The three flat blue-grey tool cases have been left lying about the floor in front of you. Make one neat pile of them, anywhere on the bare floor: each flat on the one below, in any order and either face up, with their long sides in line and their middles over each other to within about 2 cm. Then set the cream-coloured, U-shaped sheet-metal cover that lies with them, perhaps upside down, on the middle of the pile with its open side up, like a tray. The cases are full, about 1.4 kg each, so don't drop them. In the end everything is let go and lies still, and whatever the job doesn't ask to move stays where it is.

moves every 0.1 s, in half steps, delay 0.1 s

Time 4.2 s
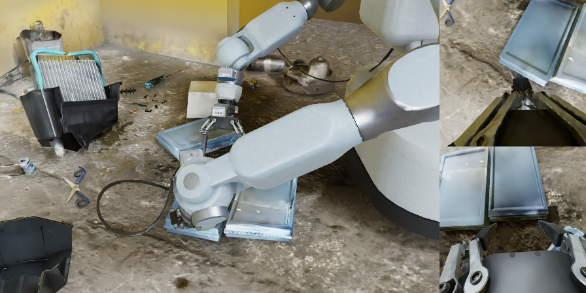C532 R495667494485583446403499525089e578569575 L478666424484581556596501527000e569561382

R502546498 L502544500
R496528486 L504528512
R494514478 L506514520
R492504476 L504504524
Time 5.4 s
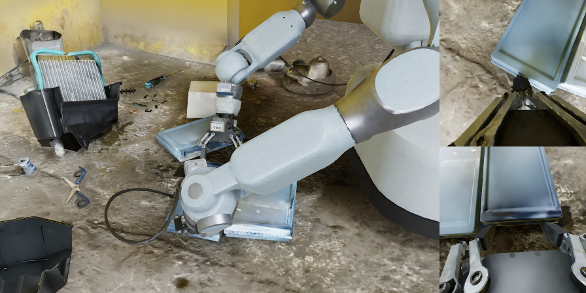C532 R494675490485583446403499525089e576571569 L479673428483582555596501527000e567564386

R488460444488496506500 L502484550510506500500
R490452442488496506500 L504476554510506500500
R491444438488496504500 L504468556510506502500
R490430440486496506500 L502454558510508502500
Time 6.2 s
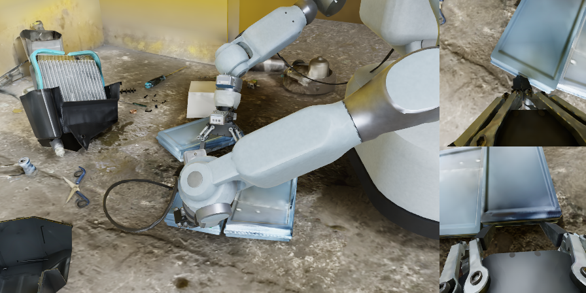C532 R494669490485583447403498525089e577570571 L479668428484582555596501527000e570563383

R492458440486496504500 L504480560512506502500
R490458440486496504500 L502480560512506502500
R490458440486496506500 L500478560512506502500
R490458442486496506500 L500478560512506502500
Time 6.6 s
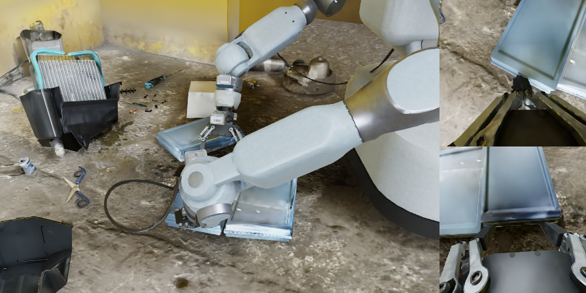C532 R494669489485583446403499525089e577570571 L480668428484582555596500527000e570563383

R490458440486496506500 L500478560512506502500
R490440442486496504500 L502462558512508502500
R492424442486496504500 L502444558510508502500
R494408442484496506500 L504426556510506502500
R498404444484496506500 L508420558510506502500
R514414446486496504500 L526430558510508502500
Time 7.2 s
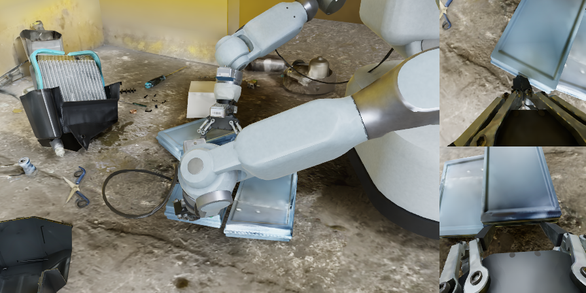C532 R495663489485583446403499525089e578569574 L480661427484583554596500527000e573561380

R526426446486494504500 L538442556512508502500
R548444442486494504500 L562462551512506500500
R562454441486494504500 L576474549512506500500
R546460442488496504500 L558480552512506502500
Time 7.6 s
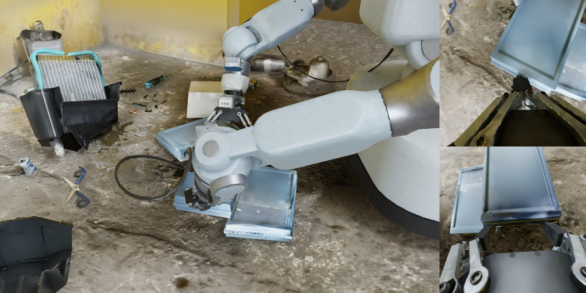C532 R501657489486582445403499524089e583568578 L487655427484583554596500527000e581559374

R546460444488496504500 L558480554512506502500
R552460444488496504500 L566476551512504502500
R564462443486494502500 L580482551512506500500
R564462443486494504500 L582482551514506500500
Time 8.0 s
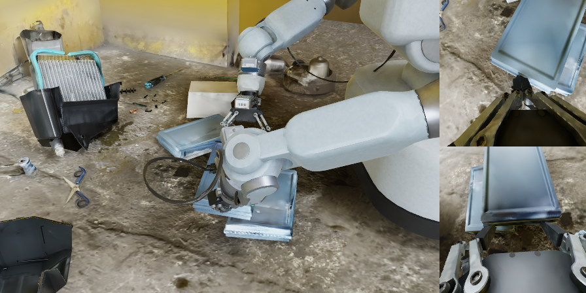C532 R511657487486582445403499524089e590567580 L496655425483583553596501528000e590557370

R564460443488496506500 L582478551514506500500
R556460442488496504500 L574480549512506500500
R552464444486496504500 L568482551512506500500
R546466446486496504500 L564482553514504500500
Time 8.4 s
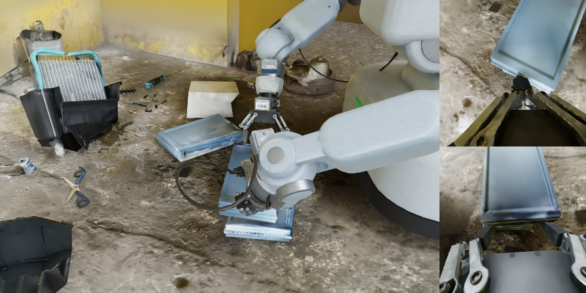C532 R525658486487582445403500523089e599566583 L511656424484583553596501528000e601553365

R532472448486496504500 L550490556514506500500
R516476448486496504500 L532496556514506500500
R500480448486496506500 L516498556512506502500
R500486448488496504500 L516508552512504500500
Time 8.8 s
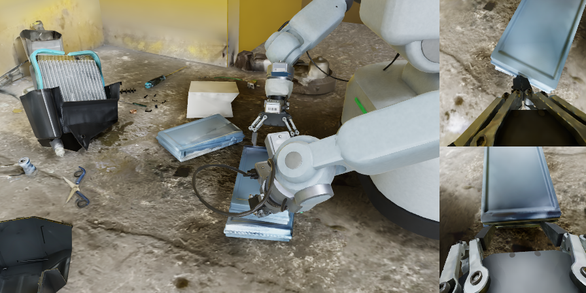C532 R530660486486582445403499523089e603565584 L517657424483583554596501528000e605551364

R500488452488496502500 L514510546510504500500
R496484454488498502500 L510508538508504500500
R496486464492498502500e504510482 L506502530506502500500
R498488474494498502500 L506500520
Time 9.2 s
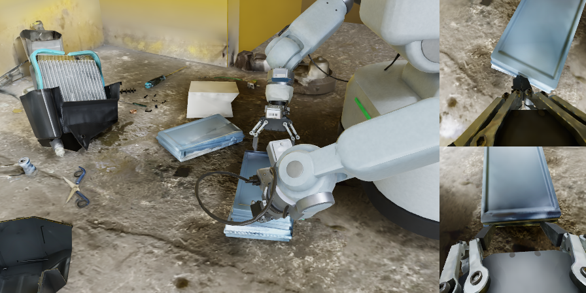C532 R531664486487583445403499522089e603566582 L518662424484583554596501528000e605553365

R500490496496500502500 L500498498504500500500
R504498518498500500500 L494500476500498500500
R506480524 L492482472
R504466528 L490464470
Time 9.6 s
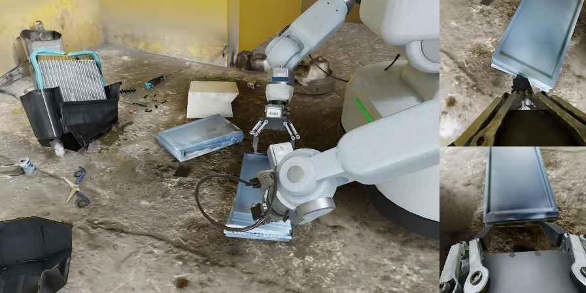C532 R531663487487582444402499522089e604565583 L518662422484582554596500529000e605552364

R502438518 L494438484
R502422512 L498422494
R500448506 L498446500
R500480502 L498476504
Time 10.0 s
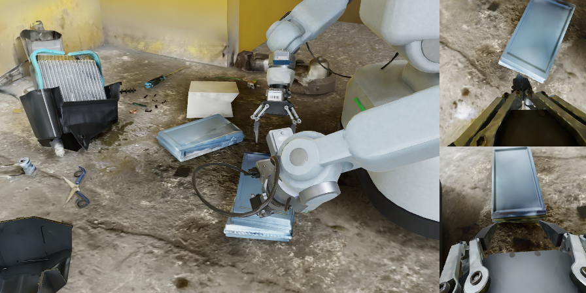C532 R532652490487582444402499522089e606561588 L516651418483583553596500530000e606547360

R504500504 L504496506
R502500504 L502496504
L500496504
L500496502
hold
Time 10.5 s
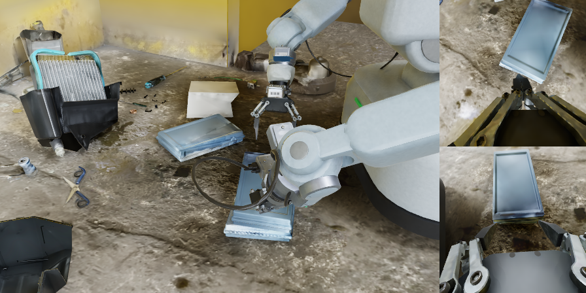C532 R532651490487582444402499522089e606560589 L517649418483583554596501529000e607546359

hold
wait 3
R478504520506494502500 L488502524500502500500
R456506540510486502500 L474506550
R436508553514484504500 L465504566502504500500
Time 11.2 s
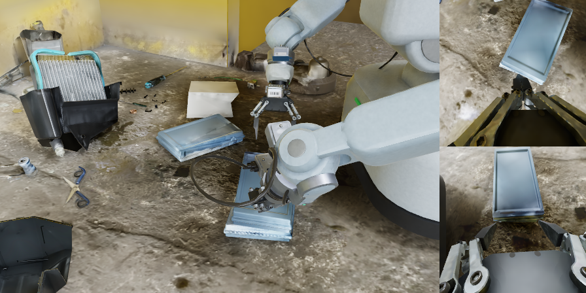C532 R531651492489583445402499519089e604560590 L515650421484583553596500529000e606547360

R454506536510490504500 L476502544
R458506532508488504500 L474504538
R454508540510484502500 L472510544500502500500
R434508555514484504500 L467508562
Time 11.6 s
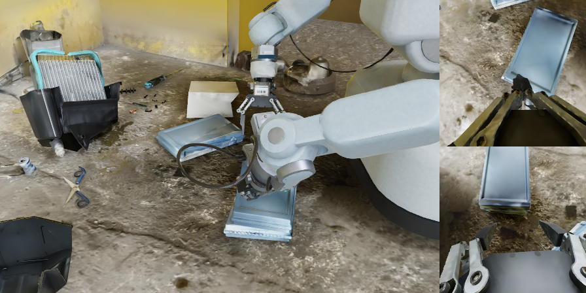C532 R522652500493587450400497509089e594559591 L510650431485582555596500527000e601553365

R454504536510490504500 L476508536
R456506534508490504500 L478508538500502500500
R454508540510484502500 L472510544
R436508555514482504500 L467508562500502500500
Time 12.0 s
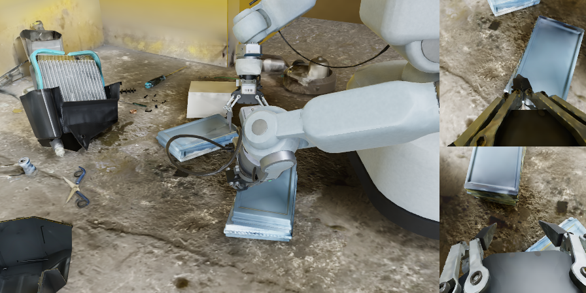C532 R513654508496590456400495499089e586558592 L505651441485582555597501525000e596558370

R454504534510490502500 L476506538
R456506532508490502504 L478506536500502500500
R452508538510484502500 L472510544
R438508551514484504500 L467510562500504500500
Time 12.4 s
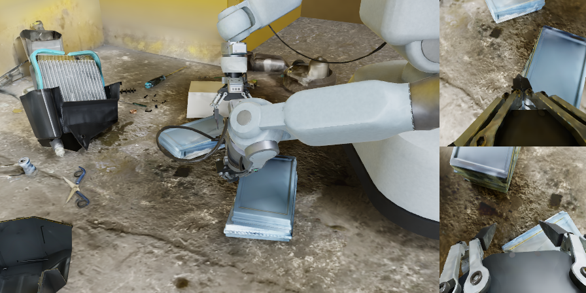C532 R504655517499593462401494489091e577557591 L500652450486582555597501524000e590562375

R456504530508490502500 L478508538
R460506528508490502500 L476508534
R452508538510484502500 L472512544500502498500
R438506549512482504500 L467508562
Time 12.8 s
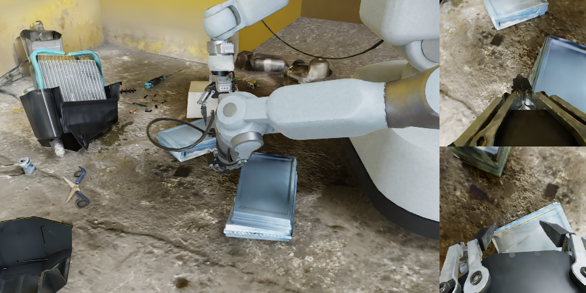C532 R495656525501595469402494479092e569555590 L495653460487582556598501522000e584565381

R456504532508490502500 L476508536
R460506530510490502505 L478508534498502500500
R452508538512484502505 L472512544
R438506547512484502500 L465508562500502500500
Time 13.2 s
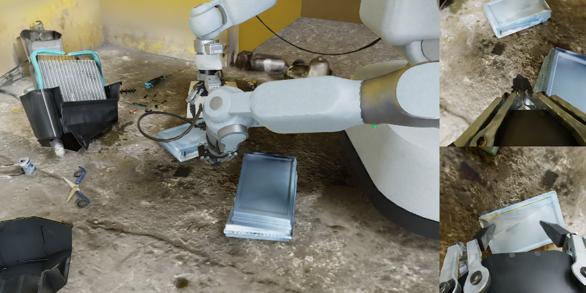C532 R487657533502597476405494469095e561554587 L490654469488582556598500520000e578568388

R456504534508490502500 L476508536
R460506532508490502500 L474508534500502500500
R452508540512484502500 L470512542
R442506544512484502500 L466508558
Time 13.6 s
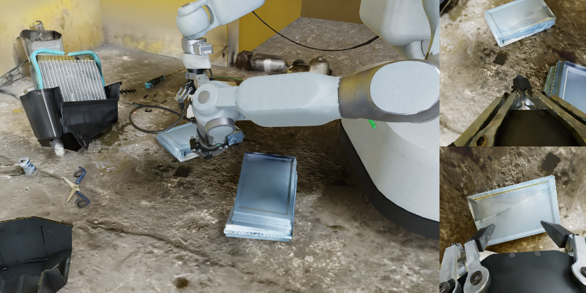C532 R478659541502599483409495459097e554552584 L485655479489581557598500519000e571570395

R458502532508490502500 L476508536498502500500
R466504528508492502500 L480508526
R470504524508490502500 L480510524
R468502518506492502500 L482508528
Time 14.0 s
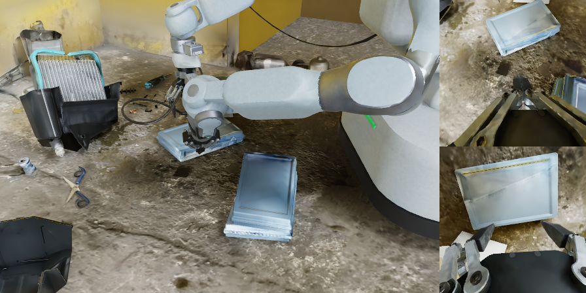C532 R470660548502599490412497452097e547550580 L481655487490581557598500517000e565570402

R474502516504494502500 L484508520
R480502514504494500500 L488506514500502500500
R484502510 L490506512e480492504
R484500508502496502500 L490506510
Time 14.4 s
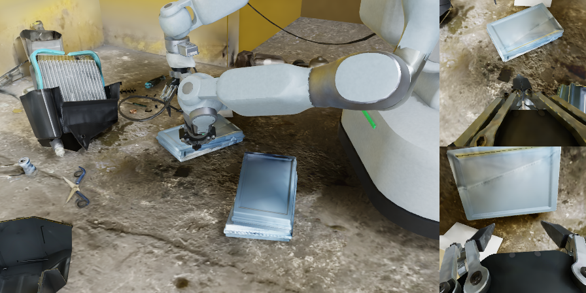C532 R466660551502600493415498448097e543549577 L479656492490581558599500517000e562570406

R484500508 L490506508
R486502508504496500500 L492506508
R484502508 L492504510
R490500502502496500500e486490496 L492506504
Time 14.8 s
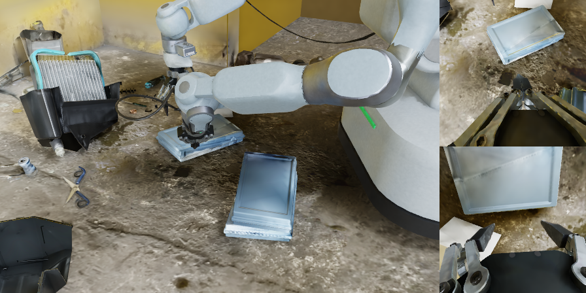C532 R464661553502600495415499447097e541548576 L478656494491581558599500516000e560569408

R494498502e494490504 L494504500e488492496
R496498502 L496504496e490494492
R496498502 L498506494
L496504496
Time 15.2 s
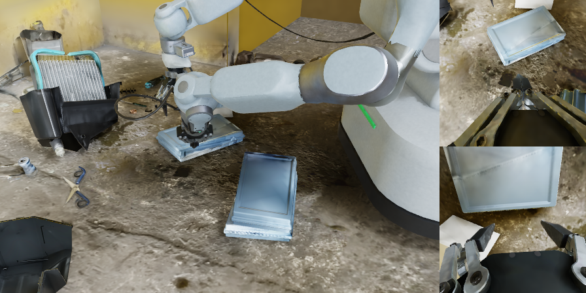C532 R463661553502600496416500445097e540547575 L477656495491581558599500516000e558568407

L496504496
hold
hold
hold
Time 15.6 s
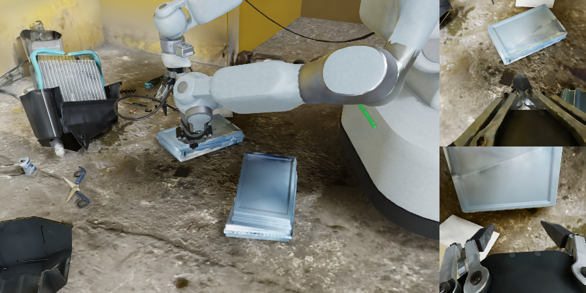C532 R462660554502600496416500445097e539547574 L477657495490581557599500516000e558568407

hold
R494526494
R488556488498498502500
R496570486
R504568496
R510548496
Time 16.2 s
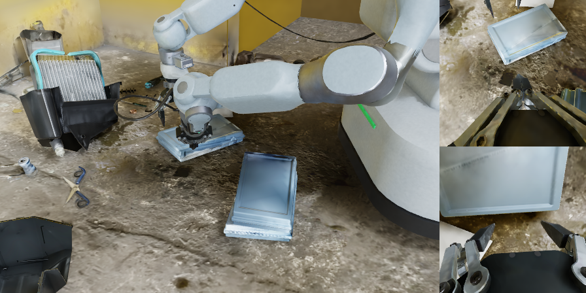C532 R460671551501600494417497444097e536549567 L477657495490581557599500516000e558568407

R516530486
R518518480
R522516472
R520512466500494498500
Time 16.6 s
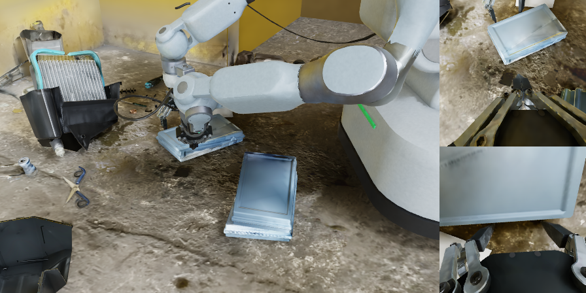C532 R462676550501600495417498445097e535551562 L477657495490581557599500516000e558568407

R520512466500488498500
R526510452498484498500
R532508440496480498500
R534510440496478496500
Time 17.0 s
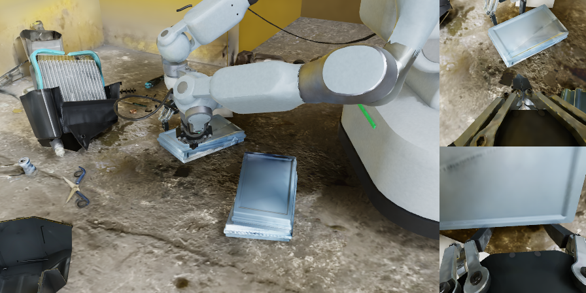C532 R464676545501600497420498440098e537552563 L477657495490581557599500516000e558568407

R532512446498480498500
R536510446498480498500
R540506442496478496500
R540504446496480496500
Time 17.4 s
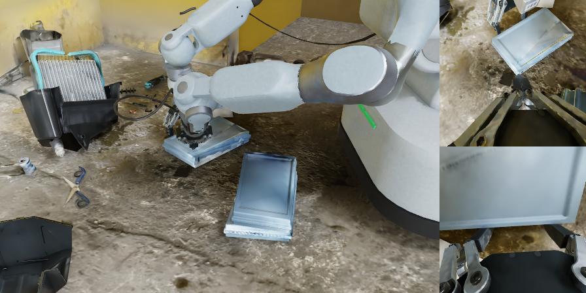C532 R467677538501600497428498430098e538553564 L477657495490581557599500516000e558568407

R540508448498480498500
R540514452498480498500
R542516452498480496500
R532510462498482496500
